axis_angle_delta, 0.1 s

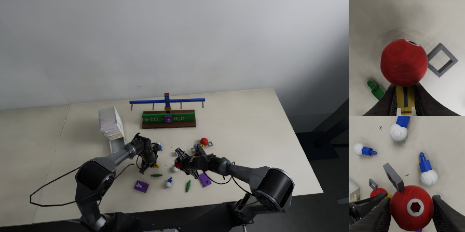R 224 -55 103, 31 47 -82, -69 -49 -54, 45. L 258 84 48, -6 -9 -99, 85 -52 -1, 19. Camera -87 -25 983, 56 -3 -83, -9 -100 -3

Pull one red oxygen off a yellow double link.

right position: 0.0 0.0 0.0; gripper: 0.0
left position: 0.5 3.1 0.5; rotation: 0.84 -0.49 -0.22 11.1; gripper: 0.0
